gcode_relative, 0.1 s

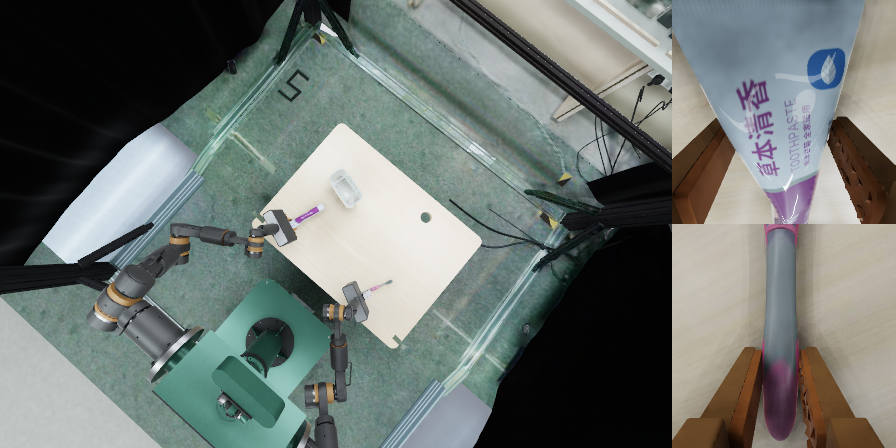R 395 -146 17, 19 -10 -98, -44 -90 0, 14. L 432 259 20, 32 -13 -94, 35 93 -1, 37. Camera 470 48 1395, 6 5 -100, 65 -76 0

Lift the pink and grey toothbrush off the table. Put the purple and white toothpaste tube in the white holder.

T1 G91 G1 X0.0 Y0.0 Z0.0 A0.0 B0.0 C0.0 S0.0
T2 G91 G1 X0.6 Y-1.3 Z1.2 A0.0 B0.0 C0.0 S21.5
